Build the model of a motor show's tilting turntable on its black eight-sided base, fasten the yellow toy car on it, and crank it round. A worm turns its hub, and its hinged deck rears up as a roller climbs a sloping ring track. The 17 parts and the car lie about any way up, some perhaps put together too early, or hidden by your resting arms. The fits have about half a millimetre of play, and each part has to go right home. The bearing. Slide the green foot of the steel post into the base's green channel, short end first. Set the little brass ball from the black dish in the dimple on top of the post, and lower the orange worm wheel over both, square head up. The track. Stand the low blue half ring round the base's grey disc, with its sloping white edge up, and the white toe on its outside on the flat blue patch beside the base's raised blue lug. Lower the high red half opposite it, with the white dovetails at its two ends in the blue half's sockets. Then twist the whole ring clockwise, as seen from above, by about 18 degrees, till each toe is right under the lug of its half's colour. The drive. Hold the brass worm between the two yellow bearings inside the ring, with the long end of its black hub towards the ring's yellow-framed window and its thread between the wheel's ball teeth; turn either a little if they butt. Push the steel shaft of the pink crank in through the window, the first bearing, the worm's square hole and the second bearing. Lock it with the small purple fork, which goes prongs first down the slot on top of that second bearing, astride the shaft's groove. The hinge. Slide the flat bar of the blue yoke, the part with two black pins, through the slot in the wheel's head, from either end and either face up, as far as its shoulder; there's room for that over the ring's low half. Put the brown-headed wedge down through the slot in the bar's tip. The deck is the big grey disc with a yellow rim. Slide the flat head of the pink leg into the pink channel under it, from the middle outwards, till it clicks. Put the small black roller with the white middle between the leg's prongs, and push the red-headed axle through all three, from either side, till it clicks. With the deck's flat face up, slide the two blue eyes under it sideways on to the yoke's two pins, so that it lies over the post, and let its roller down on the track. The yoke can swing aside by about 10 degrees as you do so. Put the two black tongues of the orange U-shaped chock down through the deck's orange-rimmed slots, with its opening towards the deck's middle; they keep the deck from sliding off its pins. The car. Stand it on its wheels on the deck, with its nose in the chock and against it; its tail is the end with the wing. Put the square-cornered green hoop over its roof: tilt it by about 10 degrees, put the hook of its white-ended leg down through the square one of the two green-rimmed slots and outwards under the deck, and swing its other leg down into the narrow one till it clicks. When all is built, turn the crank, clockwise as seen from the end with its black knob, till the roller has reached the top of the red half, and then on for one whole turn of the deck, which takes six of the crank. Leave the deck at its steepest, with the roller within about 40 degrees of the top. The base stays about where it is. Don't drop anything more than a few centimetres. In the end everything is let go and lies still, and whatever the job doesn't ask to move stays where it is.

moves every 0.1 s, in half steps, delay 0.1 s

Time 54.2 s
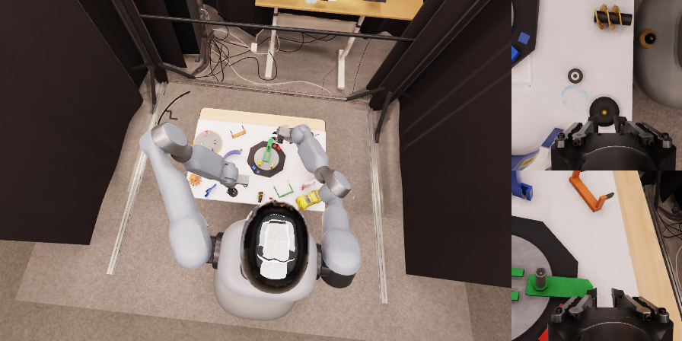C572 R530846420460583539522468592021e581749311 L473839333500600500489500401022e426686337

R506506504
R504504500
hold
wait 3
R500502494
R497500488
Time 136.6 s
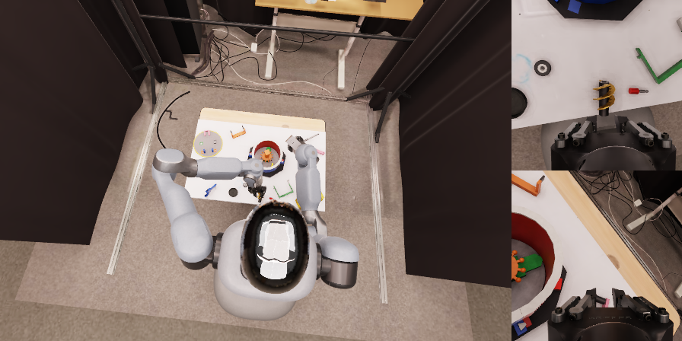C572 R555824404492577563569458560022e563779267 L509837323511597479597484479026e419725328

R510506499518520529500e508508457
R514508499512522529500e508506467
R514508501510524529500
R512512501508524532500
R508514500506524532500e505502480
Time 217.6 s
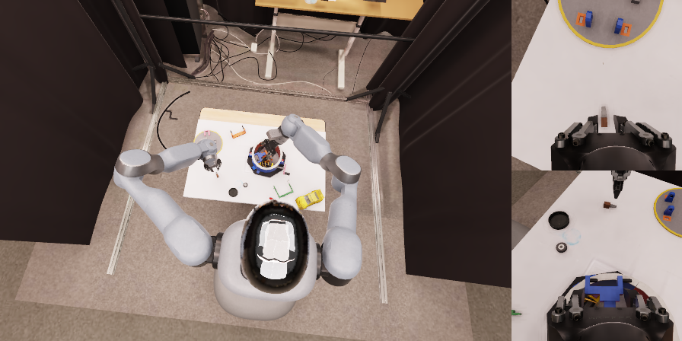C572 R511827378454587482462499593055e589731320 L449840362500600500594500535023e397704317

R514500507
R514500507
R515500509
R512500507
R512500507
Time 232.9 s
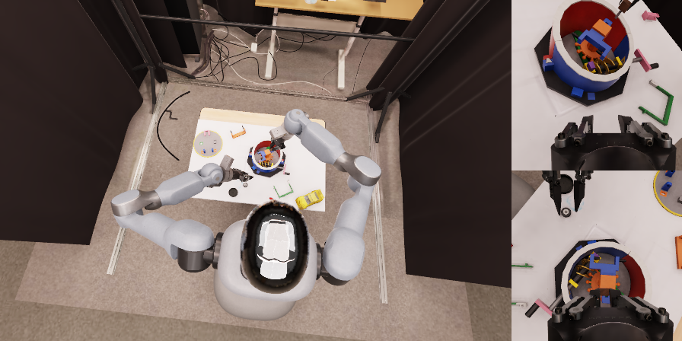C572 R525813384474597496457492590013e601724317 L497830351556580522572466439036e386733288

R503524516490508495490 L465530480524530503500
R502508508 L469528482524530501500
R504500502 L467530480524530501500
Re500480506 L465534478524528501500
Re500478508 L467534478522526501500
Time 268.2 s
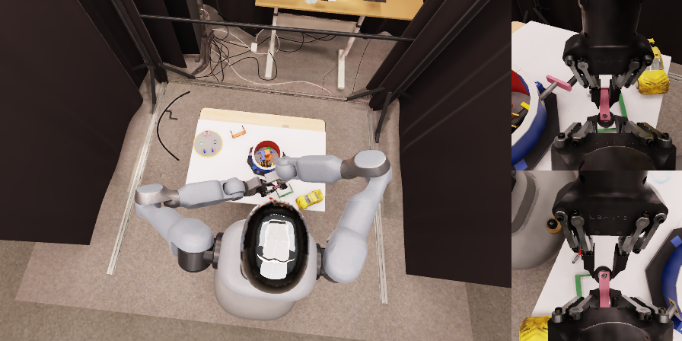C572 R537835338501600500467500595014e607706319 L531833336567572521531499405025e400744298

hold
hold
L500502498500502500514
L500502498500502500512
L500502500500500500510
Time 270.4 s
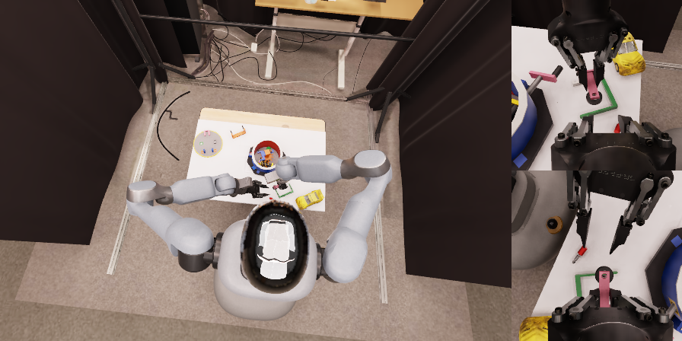C572 R537835338501600500467500595014e607706319 L522835331570572504507499400035e395736300

L484514499502534502490e513498521
L480518497502534502500e515502519
L482516499502532502500
L482514501502532504500
L492516498500522504500
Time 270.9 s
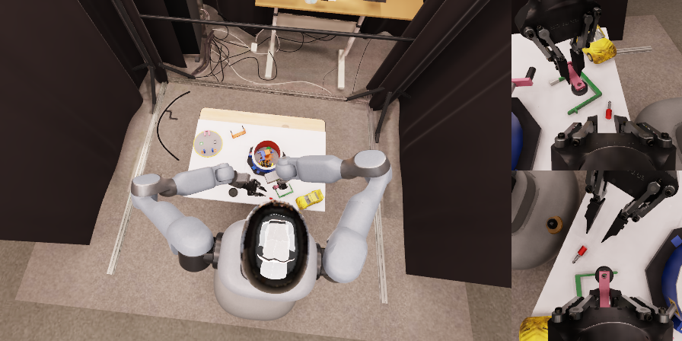C572 R537835338501600500467500595014e607706319 L518838328567573484476500403024e399736306

L502516502500510502500
L504516498
L502512498500504500500
L502512494
L502512494500504502500
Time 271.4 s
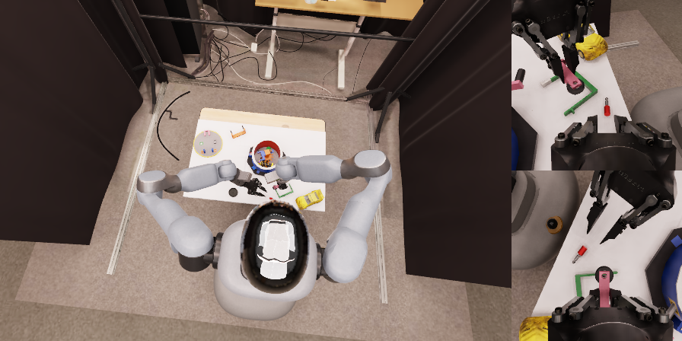C572 R537835338501600500467500595014e607706319 L519841328565573478468500405024e403737309

L504512492
L504508496500504500500
L500506498
L498504498
L498502496
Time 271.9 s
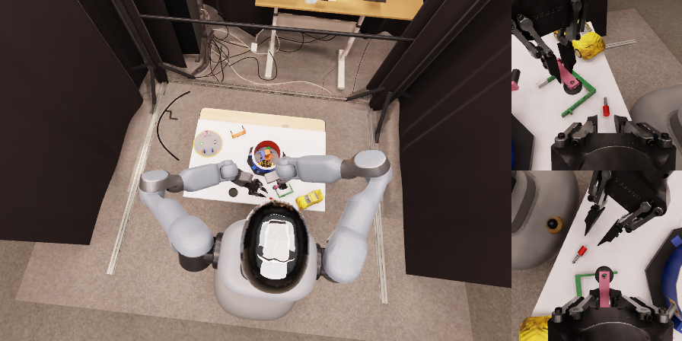C572 R537835338501600500467500595014e607706319 L520843327564573477466501406024e405738310

L498502496
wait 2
L510514493
L517524489
L519526487500498502500
L514522493
L514516495
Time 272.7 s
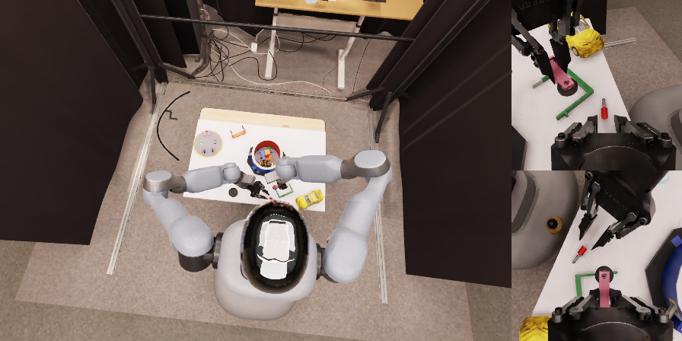C572 R537835338501600500467500595014e607706319 L523847325564574477466500406024e407740311

L512514497
L508512500
L506512500
L502508500
L504508498
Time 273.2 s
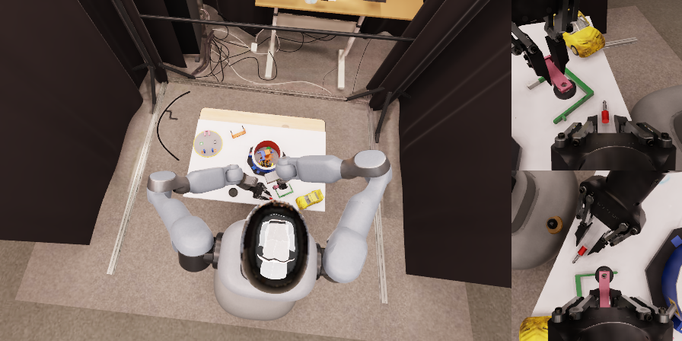C572 R537835338501600500467500595014e607706319 L525850324564574477466500406024e410743311

L506508500
L508508498
L502506500
hold
L498502500500500500476
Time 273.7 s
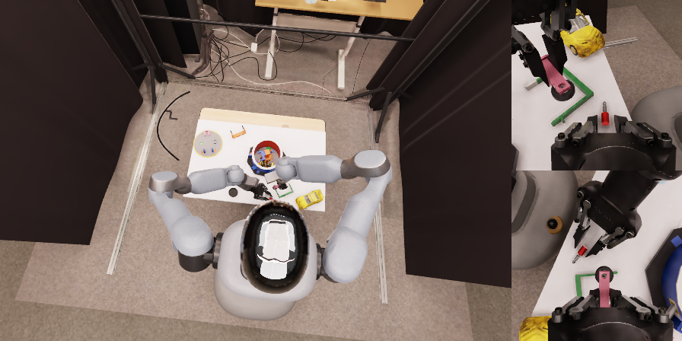C572 R537835338501600500467500595014e607706319 L527851324564574477466500406024e411744311

L498502500500500500476
L498502500500500500484
L500502500500500500490
L500502500500500500490
L498502500500500500490
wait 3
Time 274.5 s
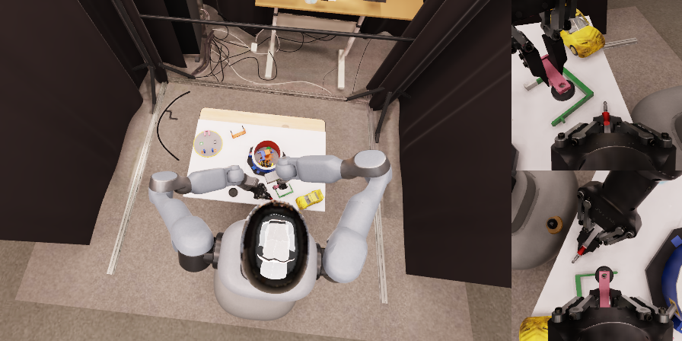C572 R537835338501600500467500595014e607706319 L527851324564573477466501406010e410743311

hold
L486482505
L474464507
L471454516510508497490
L477454517518514495490
L483466511524520495490
L484478507528524494490
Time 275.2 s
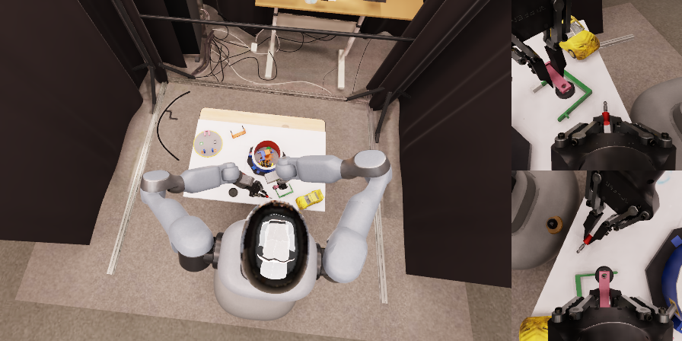C572 R537835338501600500467500595014e607706319 L520844326563575479460508409010e405738310

L488482507530526492490
L484482509530524492490e479488487
L484482509530524492490e477488483
L486482507528524492490
L488482505528524492490
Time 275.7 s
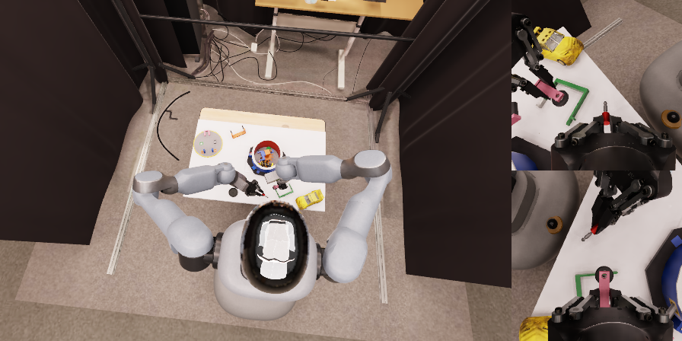C572 R537835338501600500467500595014e607706319 L516841328563576484441533426010e400734308

L488482509530524494490
L492482508530524494490
L496480508530526494490
L496482506530526496490
L498480508530524498490
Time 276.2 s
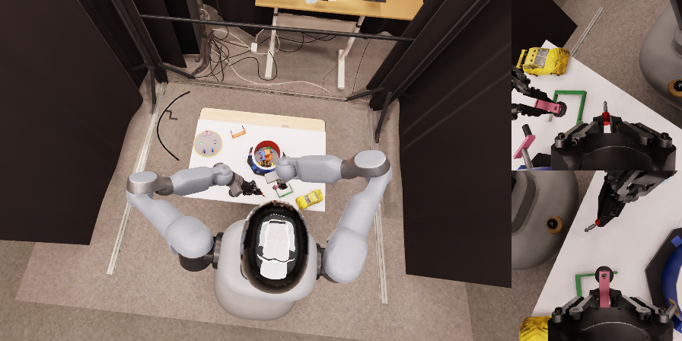C572 R537835338501600500467500595014e607706319 L513838329563577490429552453010e396730306

L500480506528524496490
L500480506528526496490e489496489
L498484506530526498490e487498487
L500482504528524496490
L502482502528524496490
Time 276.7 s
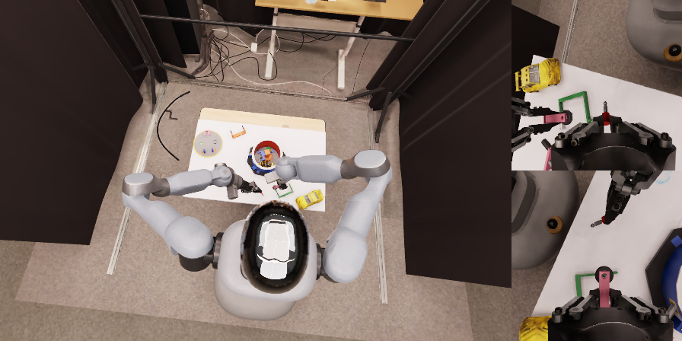C572 R537835338501600500467500595014e607706319 L512835331563578496423562486010e394728305

L502484504528524498490
L508480506528526498490
L510480505528526500490
L510482505530526502490
L512482503530526500490
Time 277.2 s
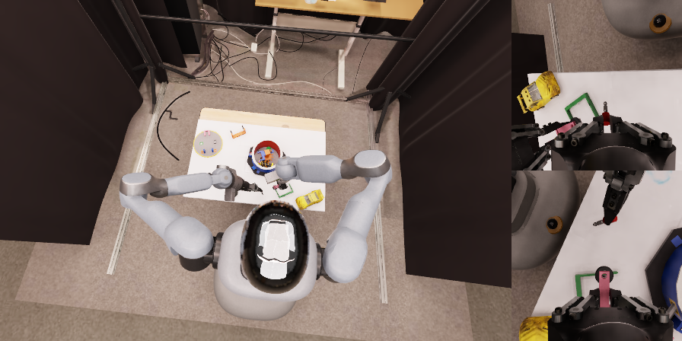C572 R537835338501600500467500595014e607706319 L513832332562578502423560520010e393726305

L514480503528526500490
L512482503528526500490
L514480505528526500490e498500498
L514482503528526500490e498502496
L516482503528524502490
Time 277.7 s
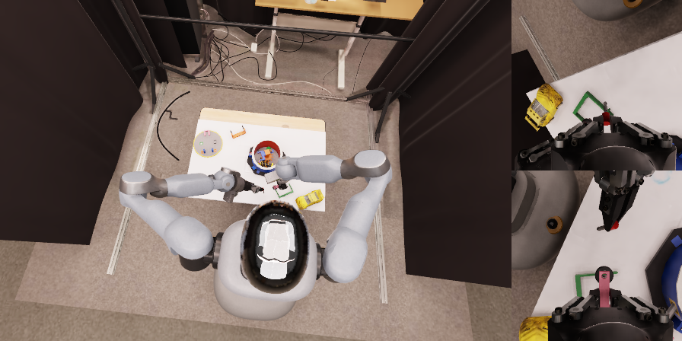C572 R537835338501600500467500595014e607706319 L515829333562578508431549553010e393725305

L514484499528524504490
L520482501528526504490
L524480503528528504490
L522480503528528504490
L522482501526526504490
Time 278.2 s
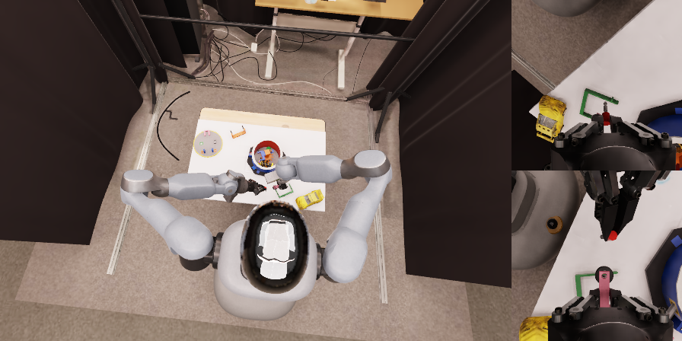C572 R537835338501600500467500595014e607706319 L519826334561578514445529578010e394724308

L522482501526526506490
L522482501528526506490
L528482504528526504490
L532486504524524505490
L524488505516514503490
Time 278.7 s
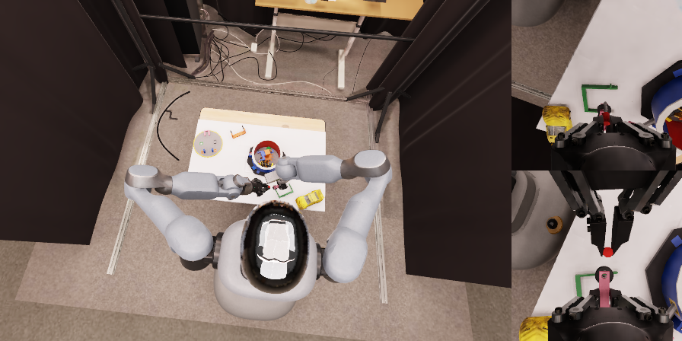C572 R537835338501600500467500595014e607706319 L524823335560578519464505593010e398724312

L518494505506504500490e510510505
L518498505e510512503
L520500507
L516500507
L514500507
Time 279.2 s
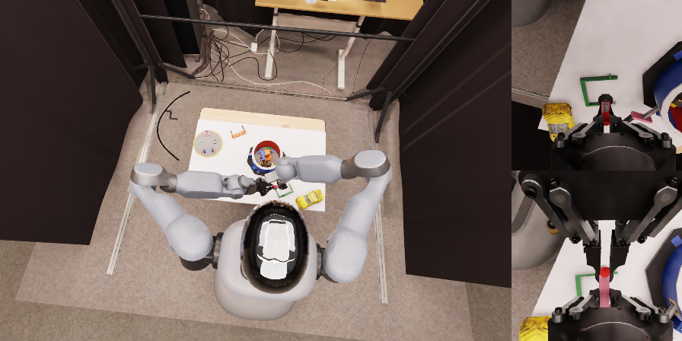C572 R537835338501600500467500595014e607706319 L528822336560577520468501595010e401725314

L514498505
L514498505
L512498505
L508498504
L506498504
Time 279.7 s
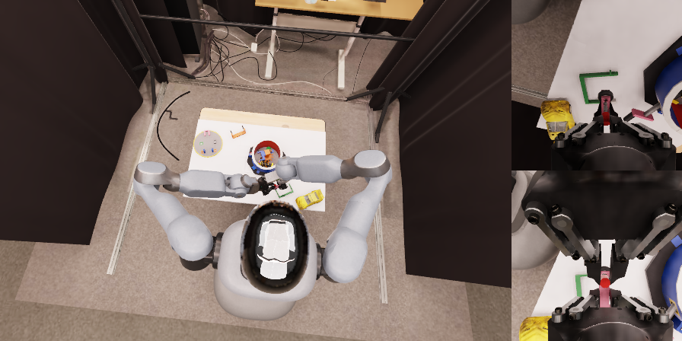C572 R537835338501600500467500595014e607706319 L531822337560577520468501595010e403727316

L504498502
L502498502
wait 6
L502502500
L500504500
L500506500
L502506498
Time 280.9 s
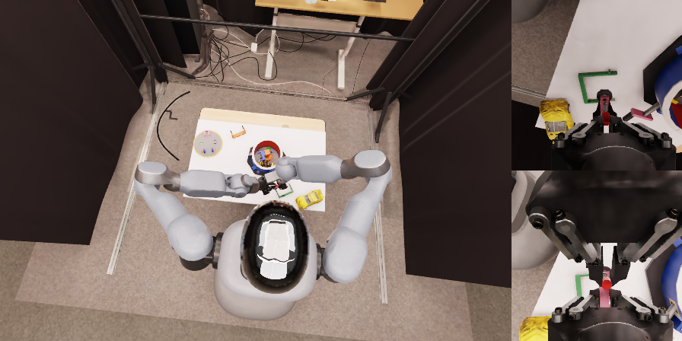C572 R537835338501600500467500595014e607706319 L531823337560577521467500594010e403727316

L502508498
L502508496
L500510498
L500510496
L500510498
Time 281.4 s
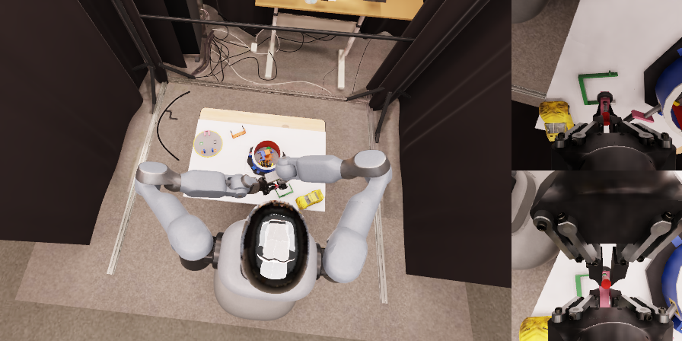C572 R537835338501600500467500595014e607706319 L531824337560577520467501595010e404728316

L500508500
L500510500
L502512500
L502512500
L500512498
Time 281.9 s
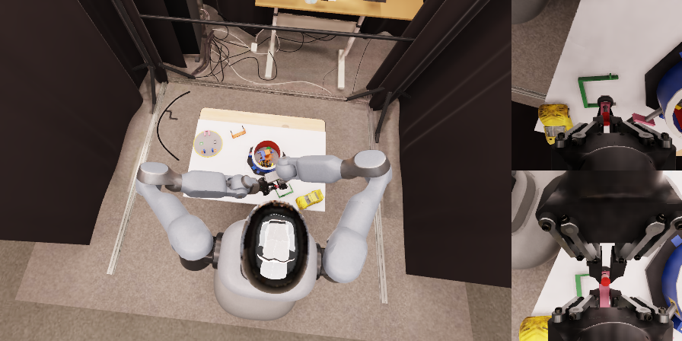C572 R537835338501600500467500595014e607706319 L532827337560577520467501595010e405729316

L500510498
L500510498
L500510500
L500510500
L500506500
